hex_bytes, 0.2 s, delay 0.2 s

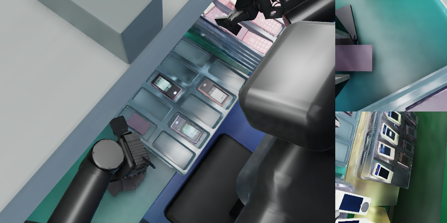R 159 720 565, -75 58 33, 39 -2 92, 107. L -113 913 90, -12 98 -12, 90 16 41, 56. Camera 944, 0 95 30, 100 0 0

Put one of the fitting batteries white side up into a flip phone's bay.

8008008008008008000008028048067F580B800917
